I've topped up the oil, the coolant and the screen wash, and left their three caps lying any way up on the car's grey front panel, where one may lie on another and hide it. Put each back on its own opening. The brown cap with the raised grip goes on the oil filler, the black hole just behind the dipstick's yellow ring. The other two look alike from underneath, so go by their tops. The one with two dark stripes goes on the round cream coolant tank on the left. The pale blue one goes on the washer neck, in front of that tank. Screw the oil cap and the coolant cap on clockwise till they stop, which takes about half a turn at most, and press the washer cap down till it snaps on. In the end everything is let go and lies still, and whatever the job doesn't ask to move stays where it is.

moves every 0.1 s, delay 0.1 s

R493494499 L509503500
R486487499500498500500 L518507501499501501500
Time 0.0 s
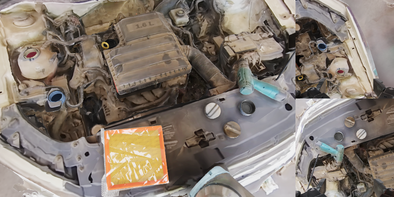C558 R588588331501587549400500503087 L366587332501588548400500503087

R471473497500497499500 L536514502499502502500
R458461496500495499500 L551520502498503503500
R449453495501494499500 L570526503498504503500
R444449494501494499500 L583531503497505504500
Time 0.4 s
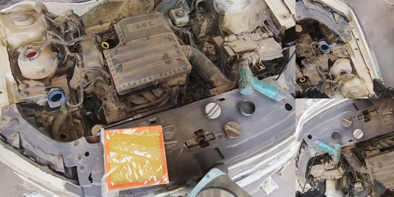C558 R582583331501587549400500501087 L373590332501588547400499505087

R451455495501494499500 L593535503497506504500
R459463495500495499500 L598537503497506505500
R473475497500497499500 L601539503497507505500
R483484498 L603539503497507505500
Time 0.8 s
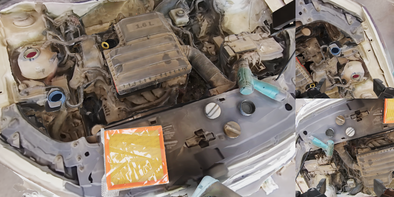C558 R570572330499587550400501496087 L394598333500589545401496509087

R491491499 L603540503497507505500
R496495500 L604540503497507505500
R498498500 L604540503496506505500
L604540503496506505500
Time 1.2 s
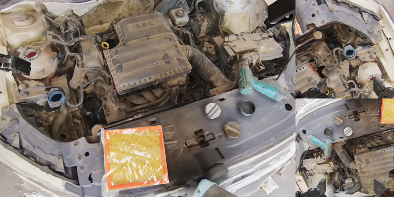C558 R567569329499587550400502495087 L419608334499591542402492515087

L605539504496506504500
L605539504497507504500
L605539504497507504500
L605539503497507504500
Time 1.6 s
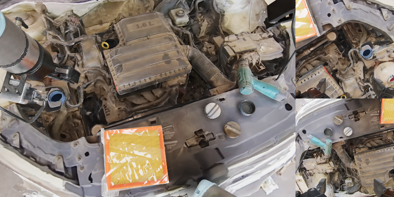C558 R567569329499587550400502495087 L444617335497592539403488521087

L605539503496507504500
L605540503496506504500
L605540504496506504500
L605540504496506504500
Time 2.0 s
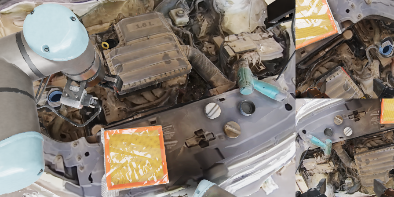C558 R567569329499587550400502495087 L469627336496593537405485527087

L605540504496507504500
L605540504496507504500
L605541504496507504500
L605541504496507504500
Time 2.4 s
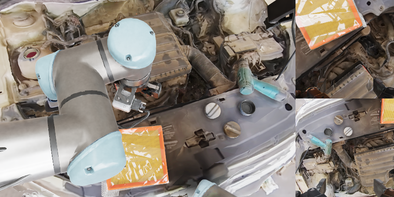C558 R567569329499587550400502495087 L494636337494594534407483532087

L604541504496507503500
L604541503496507503500
L604541503496507503500
L604541503496507504500
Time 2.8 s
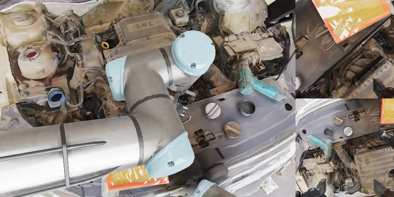C558 R567569329499587550400502495087 L519646337494595531409481538087

L603541503496507504500
L603541504496507504500
L594538503496506503500
L586534503496506503500
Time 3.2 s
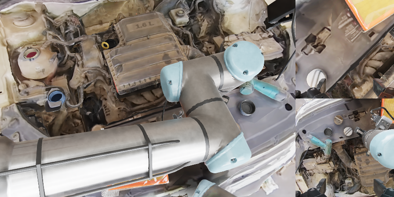C558 R567569329499587550400502495087 L544655338492595529412480544087

L569528502497505502500
L555523501498504502500
L536516500498503501500
L522510500
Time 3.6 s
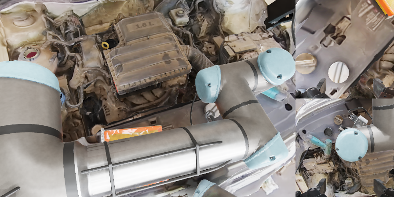C558 R567569329499587550400502495087 L562662339492596527415479548087

L512506500
L506503500
L503502499
L502501499
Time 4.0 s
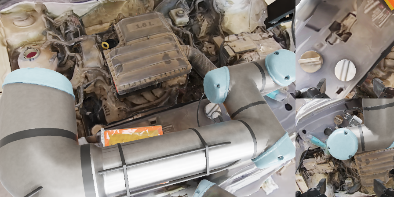C558 R567569329499587550400502495087 L566664339492596526415479549087

hold
hold
hold
hold
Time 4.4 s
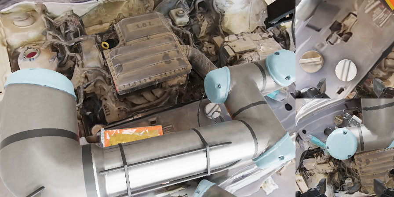C558 R567569329499587550400502495087 L566664339492596526415480549087

hold
L499507502
L499514504
L499529507501500500495
L498542510501500500495
L498547512501500500492
L497548512
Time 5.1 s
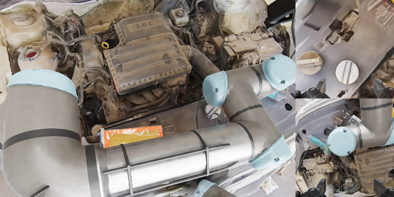C558 R567569329499587550400502495087 L567670340492596526415479549085

L497542511
L497537510
L497531509
L497526508
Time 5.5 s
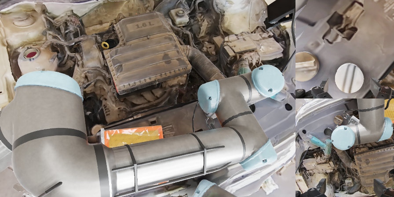C558 R567569329499587550400502495087 L566680342492596526416479549079

L497519506
L498512505
L498507503501499501460
L499504502501499501460
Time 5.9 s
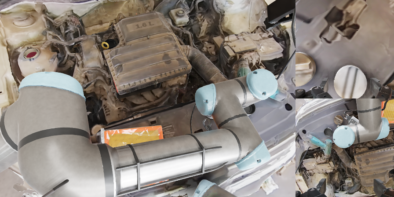C558 R567569329499587550400502495087 L566685343492596526416479549079

L499502502501499500460
hold
L500500501500500500460
L500500500500500500460
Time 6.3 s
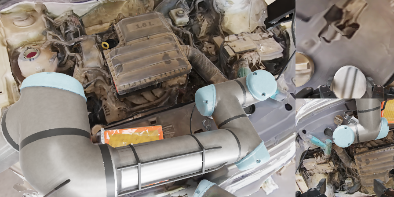C558 R567569329499587550400502495087 L565686344491596527415479549062

L500500500500500500460
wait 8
L500490499
L501481497
L501463497
L502446497500498499490
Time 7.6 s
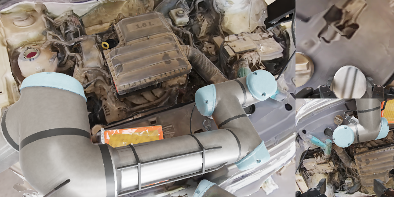C558 R567569329499587550400502495087 L565684344491596527415478549062

R503508501 L486434503501495498490
R506516502499500500500 L469427510501493497490
R512534505497499501500 L444433518501491496490
R511531505 L449450518501493497490
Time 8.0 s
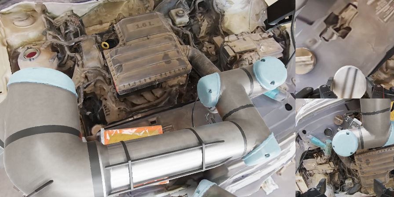C558 R568571330499587549400502495087 L563671344491596527414479546062

R509525504 L460468514501495498490
R506516503 L476482508501497499490
R503509502 L488490504
R502505501 L494494502
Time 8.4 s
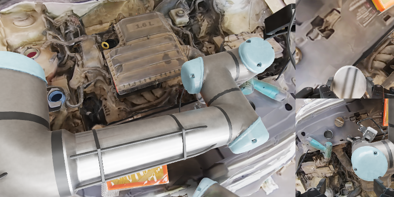C558 R570577330498588548400501494087 L553662348491596527411480541062

R501502501 L497496502
L499497501
L500498501
hold
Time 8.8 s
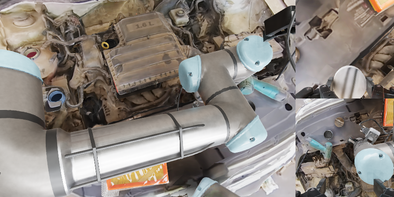C558 R570578331498588547400501494087 L551661348491596528411480541062

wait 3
L492500502
L483501504500499499490
L463501509500497499490
L447500513500496498490
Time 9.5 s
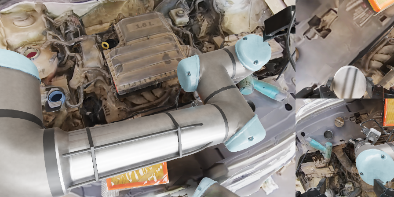C558 R570578331498588547400500494087 L550660349491596528411480540062

L428495519501494497490
L415490524501493497490
L407483528501492497490
L403477531501491497490
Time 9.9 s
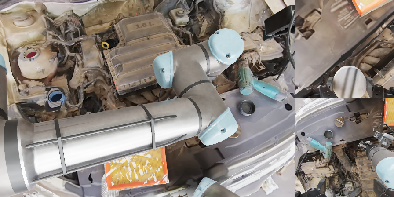C558 R570577331498588547400501494087 L535659353492596528409482536062

R503510501 L401472533501491497490
R506518502 L401468534501491497490
R513537505498500500500 L400469535501491496490
R519553507496500501500 L400470535501491496490
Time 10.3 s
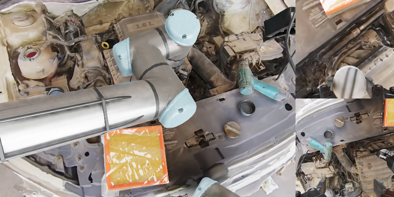C558 R571580331498588547400501494087 L508651363493596528405485528062

R525571510495500501500 L399474535501491496490
R530585512494500502500 L398478535501491497490
R533595514493500502500 L397483535501491497490
R535600514493499502500 L396486535501491497490
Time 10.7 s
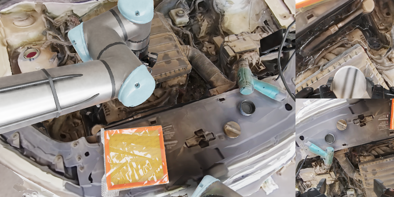C558 R576594333497590544400500494087 L487646371494596528403487522062

R536603514492499502500 L396491534501490496490
R536605514492499502500 L396494534501490496490
R537605514492499502500 L395497534501490496490
R537606513492499502500 L395500534501491496490
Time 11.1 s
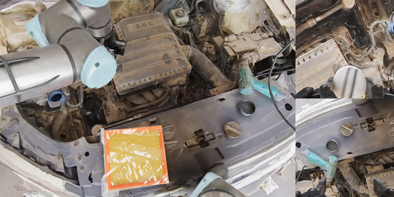C558 R585618337495592538400497494087 L463643380494596529401490514062

R536605513492500502500 L395502534501491497490
R536605513492500502500 L395503534501491497490
R533597512493500502500 L395503534501491497490
R530589510494500502500 L395504533501491496490
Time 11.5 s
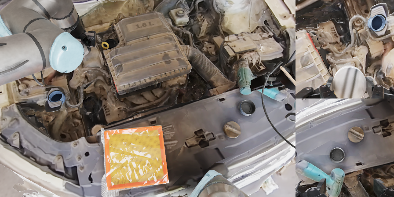C558 R595647341493595531400495494087 L434643390495595529400493505062

R524572508495499501500 L395504533501491496490
R519557506496499501500 L395504533501491496490
R513538503 L395504533501491496490
R508523501 L396505533501491497490
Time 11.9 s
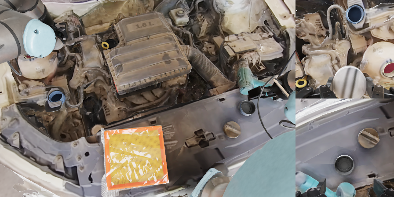C558 R601662343492596528400494493087 L412643398496595530400496498062

R504513500 L404504531501492497490
R502507500 L412504529500492497490
R501504500 L430504523500494498490
R500503499 L444503518500495498490
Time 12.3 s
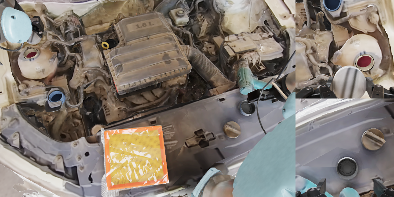C558 R602666343492596527400493493087 L389644406496595530400499491062

L463503512500497499490
L478502507
L488502504
L495502502
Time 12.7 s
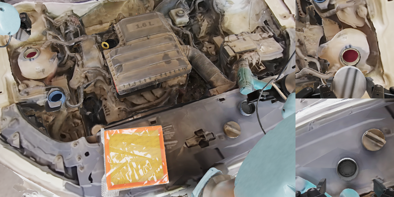C558 R602666343492596527400493493087 L379644409496595530401500487062

L498502501
L499502500
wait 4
L500508498495500499490
L500515497490500498490
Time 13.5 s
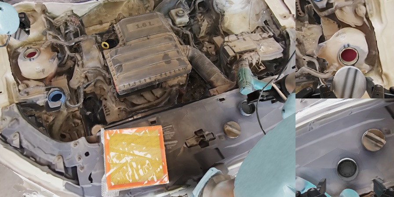C558 R602666343492596527400493493087 L378645410496595530401500487062

L499529494481500497490
L498539492474500496490
L498545492473500496490
L498547493475500497490
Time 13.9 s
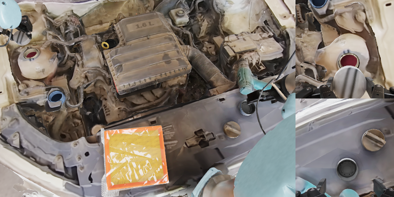C558 R602666343492596526400493493087 L377651408498599517401500487062

L499544495481499498490
L499540497487499498490
L500529498492500499490
L500518499495500499490
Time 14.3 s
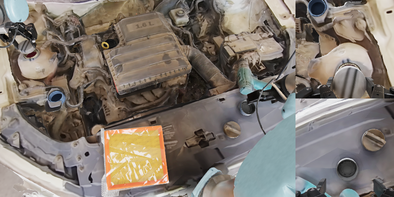C558 R602666343492596527400493493087 L377662407500600500401500487062

L500510500
L500504500
hold
hold
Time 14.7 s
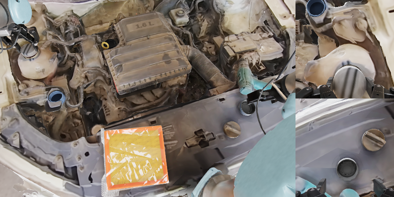C558 R602666343492596527400493493087 L377665407501600496401500487062

L500502500
L500504500
L500506500
L500507500
L500507500
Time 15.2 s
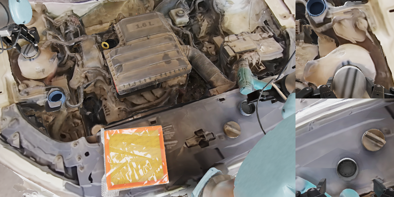C558 R602666343492596527400493493087 L377666407501600496401500487062

L500507500
L500507500
L500506499
L500507499500500501490
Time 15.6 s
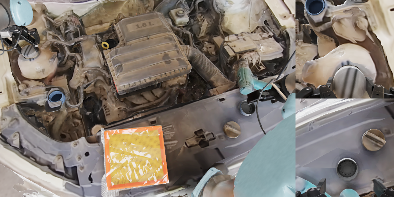C558 R602666343492596527400493493087 L377668407501600496401500487062

L500506500
L500505500
L500505500
L500504500
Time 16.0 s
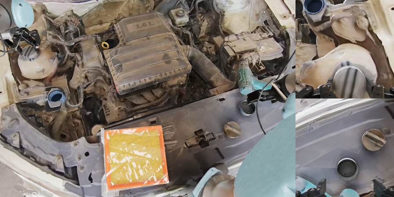C558 R602666343492596527400493493087 L377669407500600496401500487062

L500504500
L500504499
L500504499
L500504499
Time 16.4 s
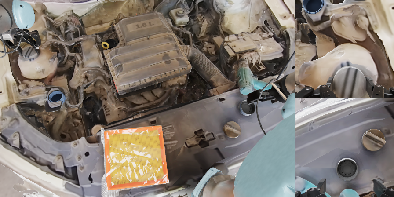C558 R602666343492596527400493493087 L377670407500600496401500487062

L500504499
L500504499
L500505499
L500505499
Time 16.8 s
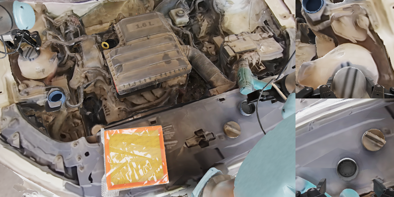C558 R602666343492596527400493493087 L377671407500600496401500487062

L500505499501500500490
L500504500
L500502500
hold
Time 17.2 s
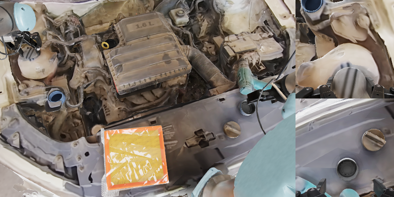C558 R602666343492596527400493493087 L377672407500600496401500487062

hold
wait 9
L500500500500508500490
L500500500500517500490
L500499500500524500490
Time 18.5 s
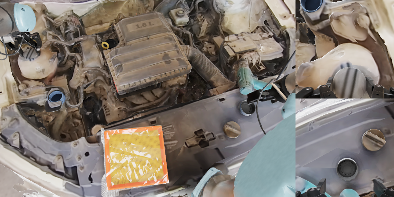C558 R602666343492596527400493493087 L377672407500600497401500489062

L500499501500529500490
L500499501500531500490
L500500502499533501490
L500500502499534501490
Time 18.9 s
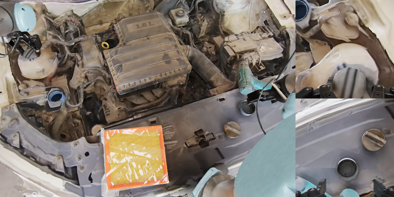C558 R602666343492596527400493493087 L377672407500600496401500511062

L500500503499534501490
L501500503499534500490
L501499503499533500490
L501499502500532499490
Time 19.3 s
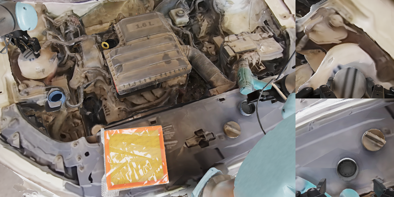C558 R602666343492596527400493493087 L377672407498600495409500542062

L500499502499530498490
L500499502499530498490
L500499501499531498490
L500499501499531499490
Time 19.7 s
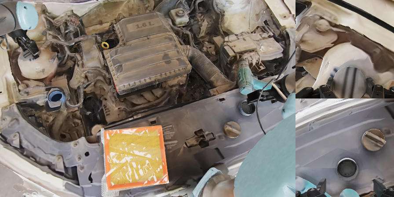C558 R602666343492596527400493493087 L377672407498600494421502561062

L500499502500531500490
L500499502500532501490
L499499502501532502490
L500499502500533502490
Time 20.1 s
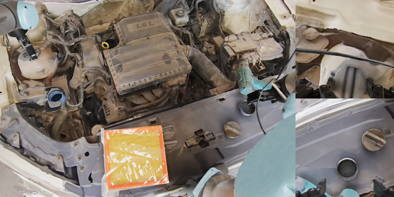C558 R602666343492596527400493493087 L377672407498600494439503580062

L500499502501533502490
L499499502500530501490
L499498502499525501490
L499498502496520500490
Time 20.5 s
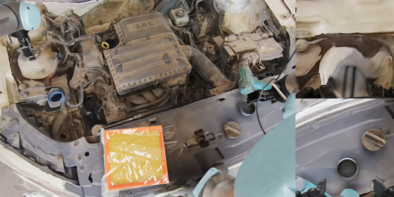C558 R602666343492596527400493493087 L377672407495600494462503592062

L500498502495518500490
L500498502494522500490
L500498502496520501490
L500500500500500500490
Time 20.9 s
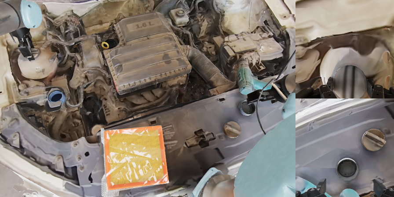C558 R602666343492596527400493493087 L377672407494599490477508597062

L500500500500500500490
L500500499501497500490
L501499499
L501499498
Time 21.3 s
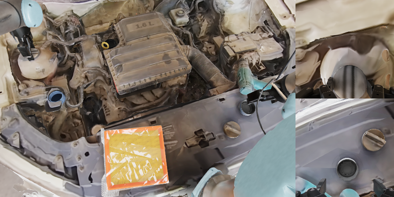C558 R602666343492596527400493493087 L377672407494599490478508597062

L501498497
L500497497
L500496497
L500496498
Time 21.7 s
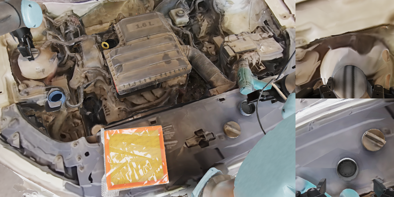C558 R602666343492596527400493493087 L377672407494599491477508597062

L500496499
L500496500
L500497501
L501497502
L501497503
L501497503
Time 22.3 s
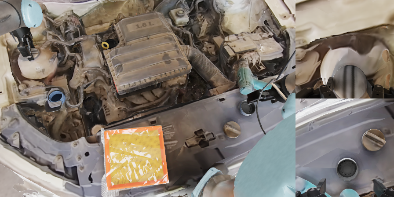C558 R602666343492596527400493493087 L377672407494599490477508597062

L501497503
L501496503
L501496503
L501496503501508500490
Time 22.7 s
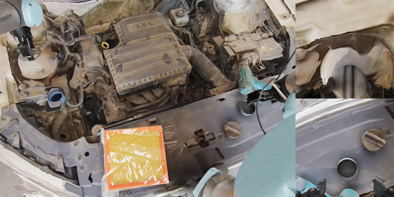C558 R602666343492596527400493493087 L377672407494599490477509597062

L501497502501517500490
L500498502501521500490
L500500500500500500490
L500500500500500500490
